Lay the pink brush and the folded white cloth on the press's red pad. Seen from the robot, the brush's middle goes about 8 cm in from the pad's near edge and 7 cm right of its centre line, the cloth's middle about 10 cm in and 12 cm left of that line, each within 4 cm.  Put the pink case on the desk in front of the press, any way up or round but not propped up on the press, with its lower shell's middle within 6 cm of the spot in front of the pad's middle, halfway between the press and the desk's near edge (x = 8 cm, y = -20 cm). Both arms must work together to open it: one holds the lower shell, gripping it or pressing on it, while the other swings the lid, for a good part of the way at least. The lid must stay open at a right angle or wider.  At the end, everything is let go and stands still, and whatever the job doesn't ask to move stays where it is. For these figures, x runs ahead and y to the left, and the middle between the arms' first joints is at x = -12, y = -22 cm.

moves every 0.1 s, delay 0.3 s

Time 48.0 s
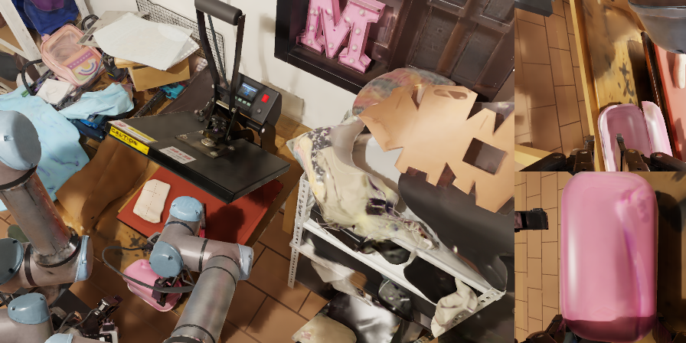C558 R443813342478589460549545575086 L407814339534566567550427547023

hold
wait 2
R500500500500501500514 L502509508
L504518517
L507526525499500499500
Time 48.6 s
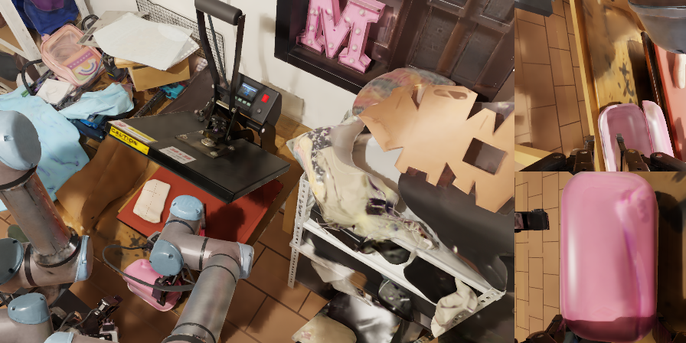C558 R443813342478589460548546575086 L407814339534566567550427547023

L509531530
L511530530
L512529529
L511524525
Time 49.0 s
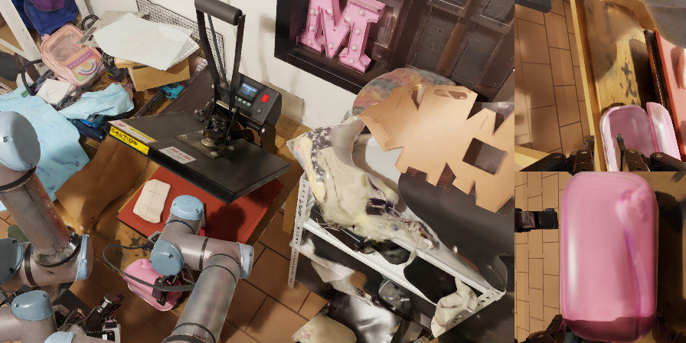C558 R443813343478589460549546574087 L408817342534566567550427547023

L509520521
L506514515
L504509509
L502505505
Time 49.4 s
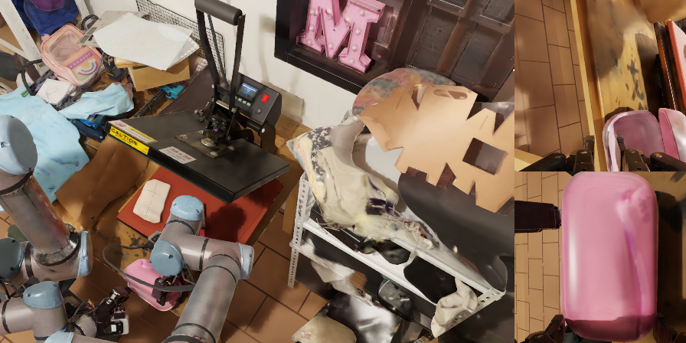C558 R443813343478589460549546574087 L411825349534567566549427548023

L501502503
L501501502
hold
hold
